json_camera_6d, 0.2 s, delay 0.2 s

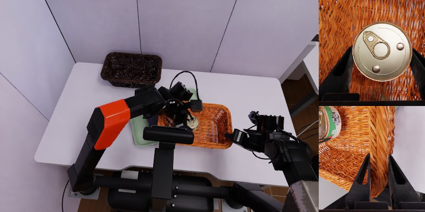R 267 120 753, -48 -4 88, 79 40 45, 20. L 127 69 799, 64 40 65, 0 85 -52, 65. Camera 855, 2 -53 -85
{"right": {"position": [0.267, 0.120, 0.753], "rotation": [0.371, -0.914, 0.165, 0.795, 0.404, 0.452], "gripper": 0.020}, "left": {"position": [0.127, 0.069, 0.799], "rotation": [0.767, -0.339, -0.545, 0.005, 0.852, -0.524], "gripper": 0.065}}

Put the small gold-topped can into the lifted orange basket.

{"right": {"position": [0.267, 0.120, 0.753], "rotation": [0.371, -0.914, 0.166, 0.795, 0.405, 0.452], "gripper": 0.000}, "left": {"position": [0.128, 0.079, 0.811], "rotation": [0.775, -0.326, -0.541, -0.005, 0.854, -0.520], "gripper": 0.024}}
